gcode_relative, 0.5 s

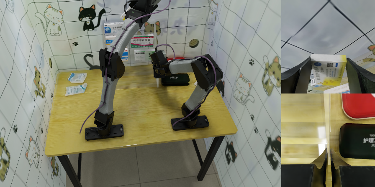R 318 -108 87, 76 -3 -65, -3 -100 1, 4. L 479 -11 445, 98 -10 -17, -19 -70 -69, 61. Camera -692 134 1069, 66 -9 -74, -13 -99 0

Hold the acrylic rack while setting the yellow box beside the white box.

T1 G91 G1 X0.0 Y0.0 Z0.0 A0.0 B0.0 C0.0 S0.0
T2 G91 G1 X6.9 Y-4.1 Z-11.4 A-0.1 B-0.8 C0.1 S54.3
